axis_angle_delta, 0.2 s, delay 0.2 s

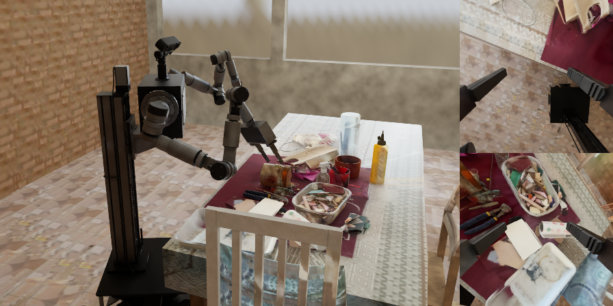R 538 -368 252, 53 0 -85, 42 -87 26, 92. L 475 407 262, 29 2 -96, -1 -100 -3, 92. Base. Head -23 40. Camera 294 -2008 884, 4 94 -34, 100 -4 0

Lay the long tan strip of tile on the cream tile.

right rotation: 0.52 -0.85 0.08 0.1
left position: 0.0 0.0 0.0
base: 1.9 0.0 1.3
head: 0.0 -0.1
